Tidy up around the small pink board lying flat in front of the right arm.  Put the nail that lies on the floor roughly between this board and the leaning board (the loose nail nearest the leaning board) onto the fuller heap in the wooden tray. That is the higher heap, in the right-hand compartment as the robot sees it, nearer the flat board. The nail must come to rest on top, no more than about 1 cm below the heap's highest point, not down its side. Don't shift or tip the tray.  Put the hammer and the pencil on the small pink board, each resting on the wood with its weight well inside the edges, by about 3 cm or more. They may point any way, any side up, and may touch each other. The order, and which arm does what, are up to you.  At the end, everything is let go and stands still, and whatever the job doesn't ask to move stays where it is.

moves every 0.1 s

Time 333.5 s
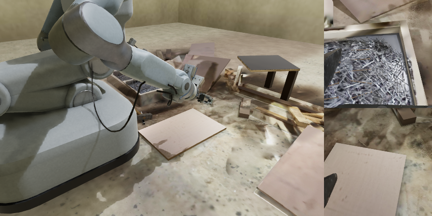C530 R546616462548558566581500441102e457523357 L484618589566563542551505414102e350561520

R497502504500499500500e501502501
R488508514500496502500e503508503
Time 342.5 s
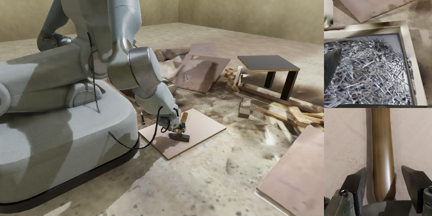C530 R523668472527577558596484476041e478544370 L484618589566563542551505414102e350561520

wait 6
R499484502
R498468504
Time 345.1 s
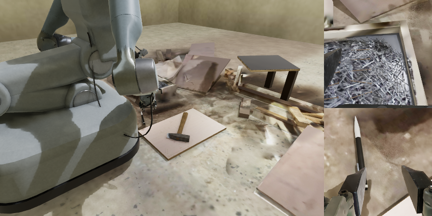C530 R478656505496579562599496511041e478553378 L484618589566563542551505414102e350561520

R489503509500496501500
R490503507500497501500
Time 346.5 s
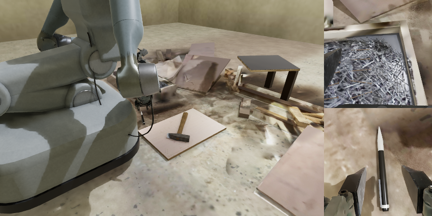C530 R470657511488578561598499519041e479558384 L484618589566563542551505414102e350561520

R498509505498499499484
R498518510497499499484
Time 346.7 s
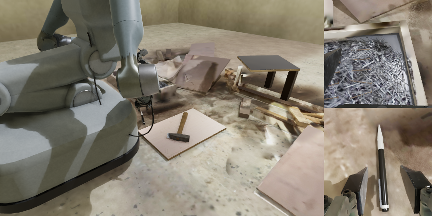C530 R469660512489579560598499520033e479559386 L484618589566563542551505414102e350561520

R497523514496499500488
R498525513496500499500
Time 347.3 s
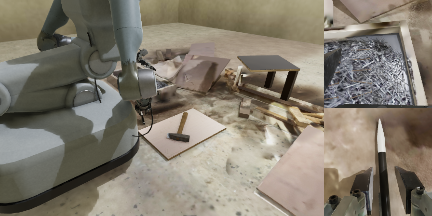C530 R468670518489583555598499520025e477566395 L484618589566563542551505414102e350561520

R500508506
R499509504498499500500
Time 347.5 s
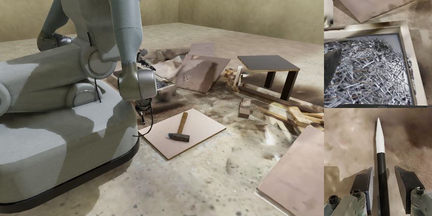C530 R468671518489583554598499520025e477566396 L484618589566563542551505414102e350561520

R499506504
R500504501
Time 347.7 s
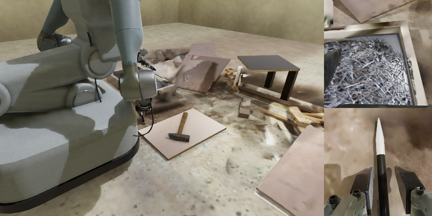C530 R468672519489584554598499521025e477567398 L484618589566563542551505414102e350561520

R499504497
R499505496
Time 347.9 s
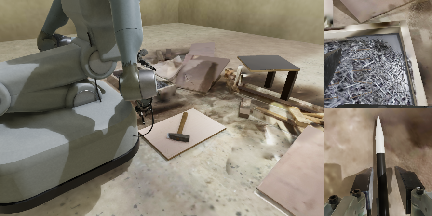C530 R469673519489584554598499521025e477567398 L484618589566563542551505414102e350561520

R499505495
R499506494
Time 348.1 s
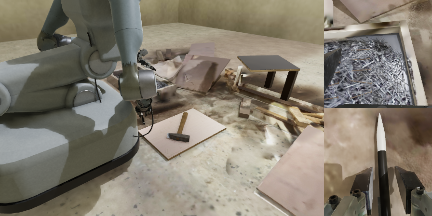C530 R468673518489584554598500521025e477567398 L484618589566563542551505414102e350561520

R500506493
R500504495500500499474
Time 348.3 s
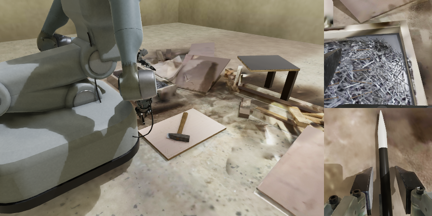C530 R468674517489583554598499521021e477567397 L484618589566563542551505414102e350561520

R501503496500500499474
R501503497499500500483
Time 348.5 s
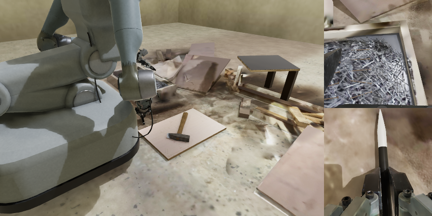C530 R468674517489583554598499521010e477567397 L484618589566563542551505414102e350561520

R501502497499500500491
R501502497499500500491
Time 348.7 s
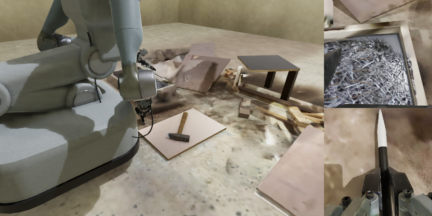C530 R468674517489583554598499521010e477567397 L484618589566563542551505414102e350561520

R500502498500500500491
R500502498
R501502498
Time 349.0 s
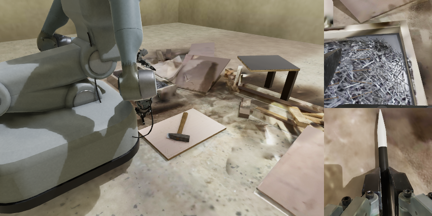C530 R468674517489583555598499521010e477567397 L484618589566563542551505414102e350561520

R501502498
R500502498
R500502498
R500502498
R501502498
R501502498
R503490496
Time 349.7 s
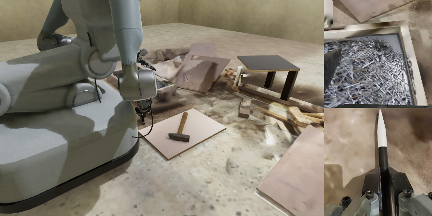C530 R468674516489583554598499521010e477566396 L484618589566563542551505414102e350561520

R505478494
R515474492500503500491
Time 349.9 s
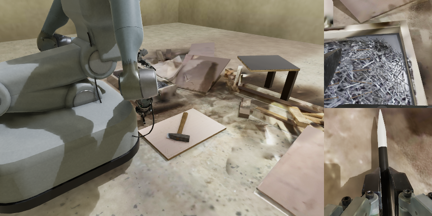C530 R470670514489584553598499520010e478565393 L484618589566563542551505414102e350561520

R522476490501505500491
R529481484501506500490
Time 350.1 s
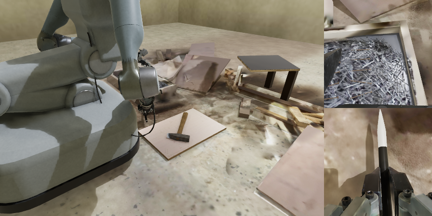C530 R475667511491584553599500517010e479562390 L484618589566563542551505414102e350561520

R518488490501504500490
R519493491501507499490
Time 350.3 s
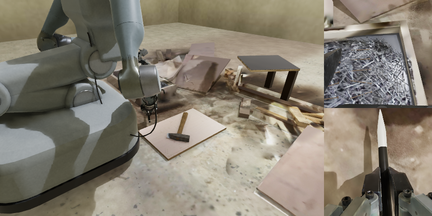C530 R479665508494584554599499513010e479560387 L484618589566563542551505414102e350561520

R524496487501512500490
R529498482501513500490
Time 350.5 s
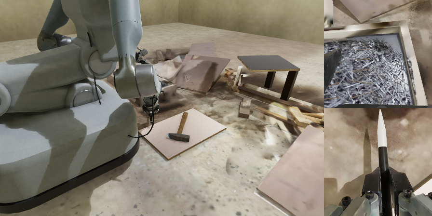C530 R482665506497584554600499507010e478559385 L484618589566563542551505414102e350561520

R529498482501514500490
R529498482501515500490
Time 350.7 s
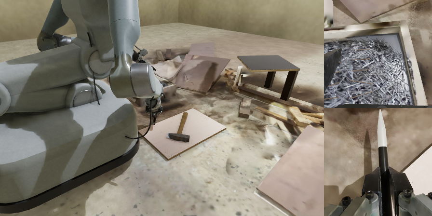C530 R488665502502584554600499497010e475557382 L484618589566563542551505414102e350561520

R526499483501513500490
R528500483500513500490
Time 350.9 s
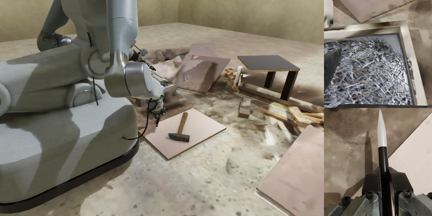C530 R495665497508584554599500485010e472555380 L484618589566563542551505414102e350561520

R530501482500514499490
R526500485501512499490
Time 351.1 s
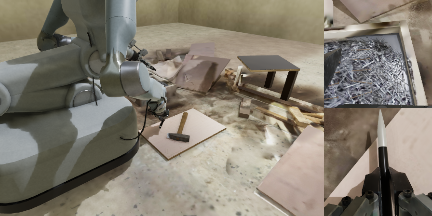C530 R500665493513584553598499478010e470555379 L484618589566563542551505414102e350561520

R517507490501507500490
R515513492501505500490
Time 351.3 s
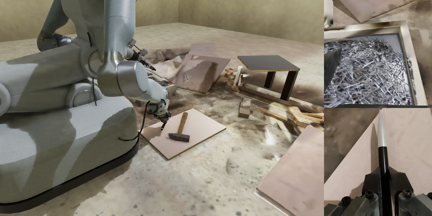C530 R504667490516584552596499472010e469554378 L484618589566563542551505414102e350561520

R509512497501503500490
R503507501
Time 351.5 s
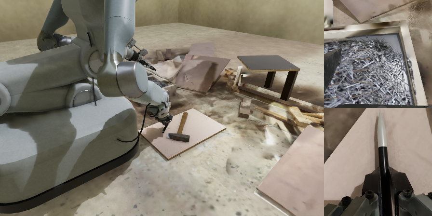C530 R505670489517584552595499470010e469555379 L484618589566563542551505414102e350561520

R500501504501500500515
R500499504501500500515
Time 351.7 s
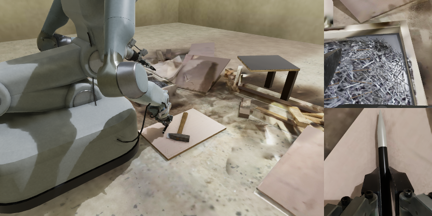C530 R505670489517584552595499470015e469555379 L484618589566563542551505414102e350561520

R499498505501500500512
R499498505
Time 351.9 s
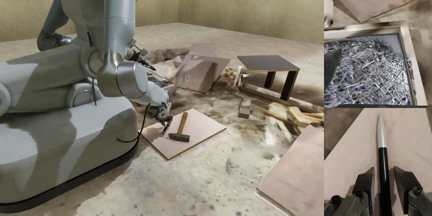C530 R505670489517584552595499470022e469555379 L484618589566563542551505414102e350561520

R499498505e504500501
R500498504e504500500
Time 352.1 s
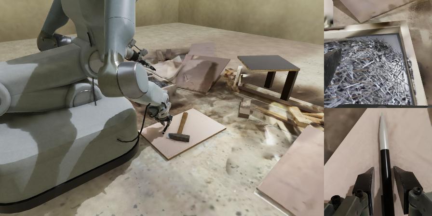C530 R505670489517584552595499470023e469555379 L484618589566563542551505414102e350561520

R501499502
R502484501
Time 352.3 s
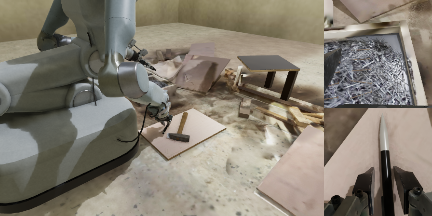C530 R505669490517584552595499470023e469555379 L484618589566563542551505414102e350561520

R502470500500501500500
R516459495500507500500
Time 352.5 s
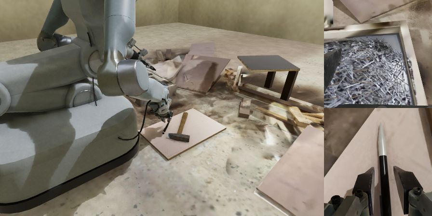C530 R506663489518584551595499468023e469553376 L484618589566563542551505414102e350561520

R527457491501513500500
R537456489501516499500
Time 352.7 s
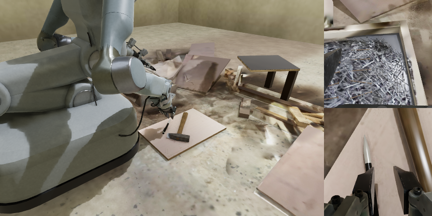C530 R511657488522584550592499461023e467551374 L484618589566563542551505414102e350561520

R538459487500517500500
R537461488501517500500e496493493
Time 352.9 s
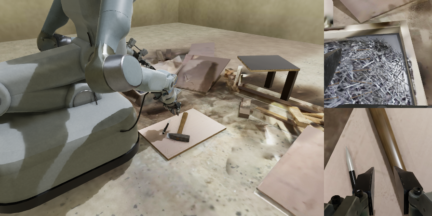C530 R520647484529584546585500448023e464549372 L484618589566563542551505414102e350561520

R535463490501516499500e499494494
R520479494500508499500
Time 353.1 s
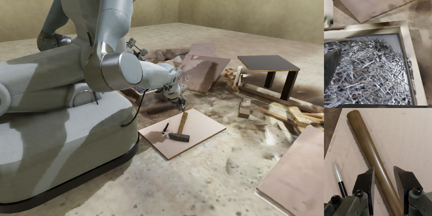C530 R526641482534584543580499440023e464548372 L484618589566563542551505414102e350561520

R506492500
hold
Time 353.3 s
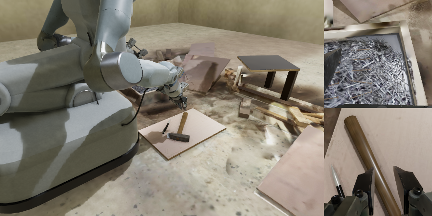C530 R527640482534583543579499439023e464547371 L484618589566563542551505414102e350561520

hold
hold
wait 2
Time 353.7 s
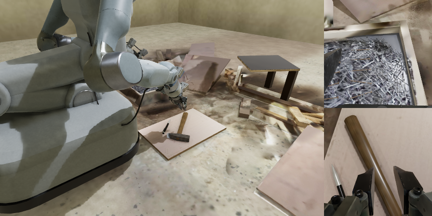C530 R527640482534583543579499439023e464547371 L484618589566563542551505414102e350561520

hold
R504502501500501500500e503502501
R515507504502505500500e508506505
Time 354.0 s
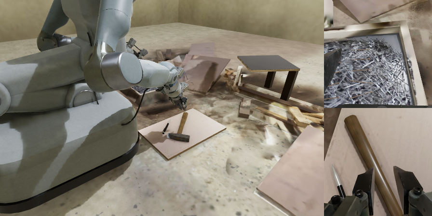C530 R528641482534583543578500438023e465548372 L484618589566563542551505414102e350561520

R532514507504510499500e515512512
R549522506505515498500e523517518
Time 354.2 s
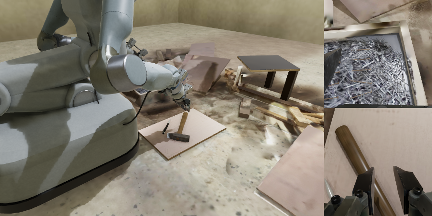C530 R535644484539581543572502431023e468551375 L484618589566563542551505414102e350561520

R564528502505520497500e530520523
R576531495504525497500e536521528
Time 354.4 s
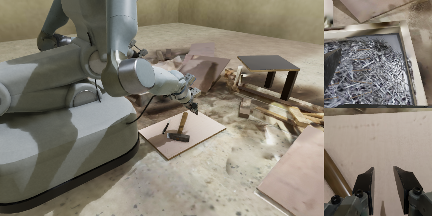C530 R544648484544579542564504423023e472554378 L484618589566563542551505414102e350561520

R585531486503529497500e541520532
R591528476502532497500e544517535
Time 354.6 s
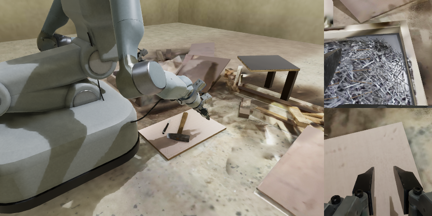C530 R564655480556577531541506409023e482558385 L484618589566563542551505414102e350561520

R591525465500534497500e545512536
R585519456499535497500e545508536
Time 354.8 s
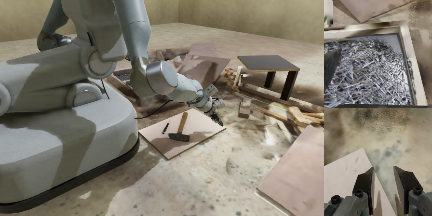C530 R582660472563576516517506402023e491560392 L484618589566563542551505414102e350561520

R575513452498534497500e542503534
R563507451497531498500e538500530
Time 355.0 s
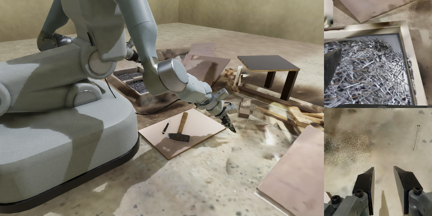C530 R595662462566575499493505400023e499561398 L484618589566563542551505414102e350561520

R549502456497527498500e532497526
R535499465498521498500e524497519
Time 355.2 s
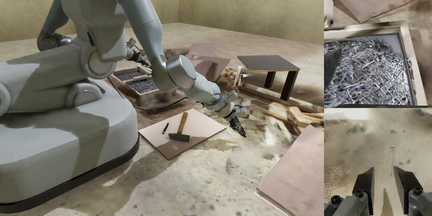C530 R604662453565574486475504403023e505560403 L484618589566563542551505414102e350561520

R519499480499512499500e514498512
R508499492499504500500e506499505
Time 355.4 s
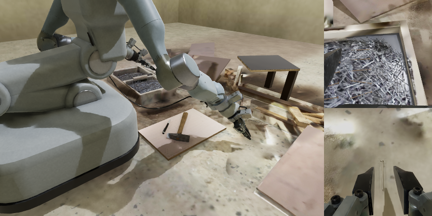C530 R607662450565574481469503405023e507560405 L484618589566563542551505414102e350561520

hold
hold
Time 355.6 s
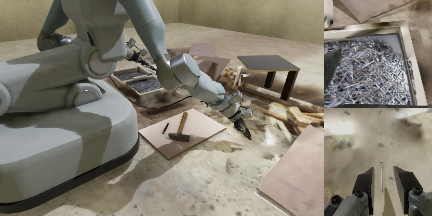C530 R607662449564574481469503405023e507560405 L484618589566563542551505414102e350561520

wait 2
R505510500
R510519500
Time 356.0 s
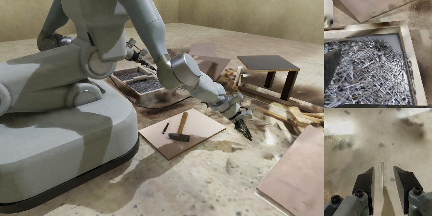C530 R608664450564574481469503405023e508561407 L484618589566563542551505414102e350561520

R511523499500501500500
R511521498
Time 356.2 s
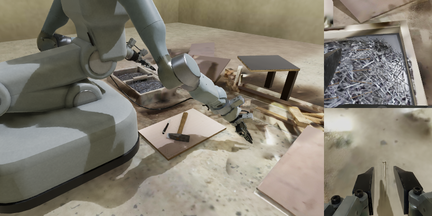C530 R610669450564574481468503405023e508562411 L484618589566563542551505414102e350561520

R509516498 Le497498508
R507511498 Le496497510
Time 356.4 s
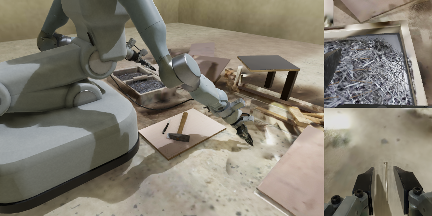C530 R612672450564574481468503405023e509562415 L484619589565563542551505414102e349560521

R502507498
R498506499
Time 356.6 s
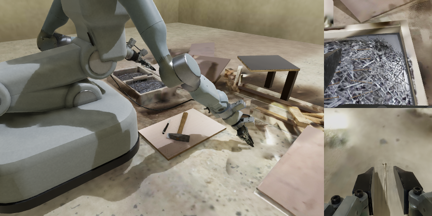C530 R612673449564574480468503405023e509563416 L484619589565563542551505414102e349560522

R495506500
R494506500
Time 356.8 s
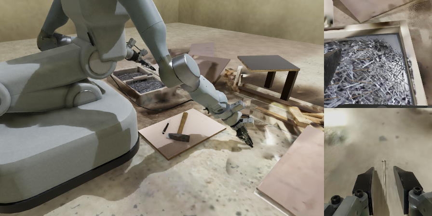C530 R611674449564574480468503405023e509563416 L484619589566563542550505414102e349560522

R494506500
R494506500 Le496497511
